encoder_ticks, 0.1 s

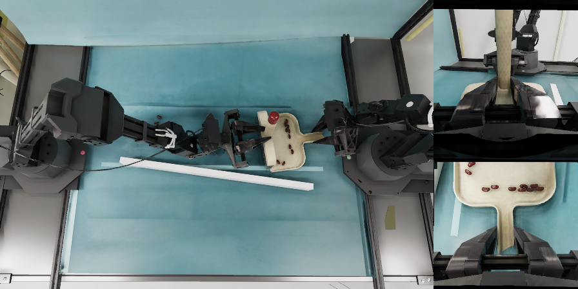R joints -51 -21 80 66 30 -117, 68 -298 19, -7 53 -84, 99 13 0, 25. L joints 3 40 17 -6 -70 4, 47 -131 112, 15 -97 20, -99 -15 0, 18. Camera -162 14 795, 25 -2 -97, 1 -100 3
1467,1813,2955,2794,2389,713,25,2078,2508,2243,1976,1253,2092,18

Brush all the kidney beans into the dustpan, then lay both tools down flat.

1465,1827,2962,2786,2387,710,0,2079,2522,2193,1977,1292,2096,0
